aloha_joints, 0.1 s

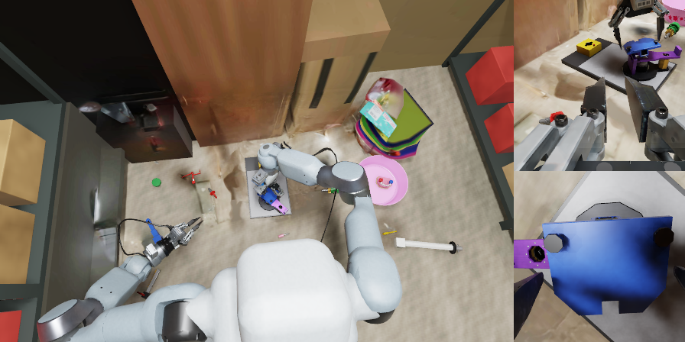R joints -1 80 -74 52 -2 -1 -68, 432 -41 95, -23 0 -97, 72 68 -17, 101. L joints 78 -18 17 -86 -48 -46 22, 314 263 231, 59 -76 -29, -79 -61 0, 17. Camera 51 38 1493, 34 -2 -94, -11 -99 -1
[1.360, -0.310, 0.288, -1.495, -0.834, -0.800, 0.386, 0.17, -0.013, 1.395, -1.284, 0.904, -0.032, -0.013, -1.190, 1.00]

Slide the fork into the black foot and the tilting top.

[1.360, -0.310, 0.288, -1.495, -0.834, -0.800, 0.386, 0.17, -0.017, 1.402, -1.285, 0.899, -0.034, -0.009, -1.190, 1.00]
